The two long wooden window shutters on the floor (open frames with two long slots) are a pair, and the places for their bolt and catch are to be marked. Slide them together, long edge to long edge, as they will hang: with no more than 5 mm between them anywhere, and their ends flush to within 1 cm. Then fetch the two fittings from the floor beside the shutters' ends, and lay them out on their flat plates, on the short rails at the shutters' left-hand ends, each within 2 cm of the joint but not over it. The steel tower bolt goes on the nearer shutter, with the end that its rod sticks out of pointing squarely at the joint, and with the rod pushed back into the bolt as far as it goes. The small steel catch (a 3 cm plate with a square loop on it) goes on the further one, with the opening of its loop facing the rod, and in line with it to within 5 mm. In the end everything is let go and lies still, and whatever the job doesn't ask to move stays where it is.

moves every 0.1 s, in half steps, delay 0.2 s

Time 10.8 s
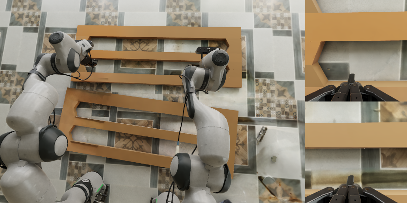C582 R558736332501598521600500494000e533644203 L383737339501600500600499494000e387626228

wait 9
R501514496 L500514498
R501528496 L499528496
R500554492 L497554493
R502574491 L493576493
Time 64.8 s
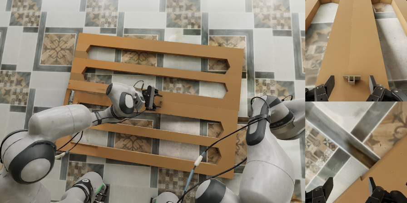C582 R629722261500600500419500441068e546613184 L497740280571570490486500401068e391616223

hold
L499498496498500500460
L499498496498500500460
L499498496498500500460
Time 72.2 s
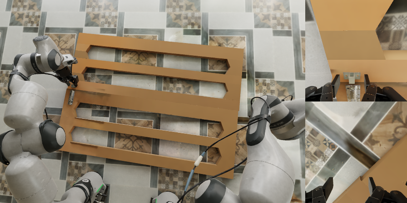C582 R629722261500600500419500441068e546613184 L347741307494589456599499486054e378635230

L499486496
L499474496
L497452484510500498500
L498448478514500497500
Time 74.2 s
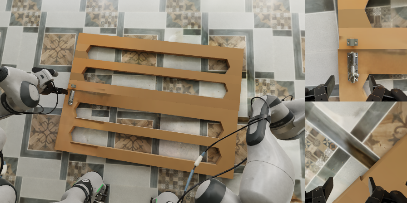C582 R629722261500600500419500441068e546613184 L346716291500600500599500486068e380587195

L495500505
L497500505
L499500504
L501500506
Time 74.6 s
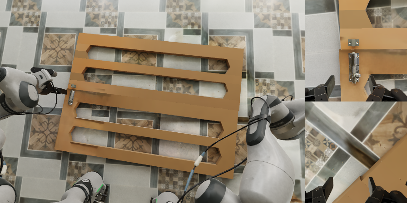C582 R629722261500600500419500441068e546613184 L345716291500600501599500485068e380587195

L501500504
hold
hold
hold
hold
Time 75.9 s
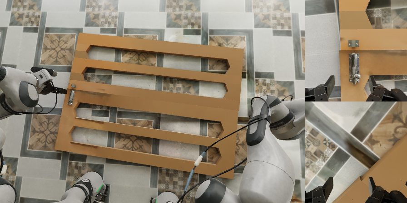C582 R629722261500600500419500441068e546613184 L345716292500600501599500485068e380587195

hold
hold
hold
hold
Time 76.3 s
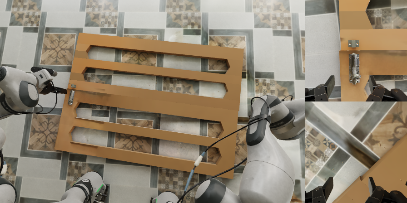C582 R629722261500600500419500441068e546613184 L345716292500600501599500485068e380588196

done
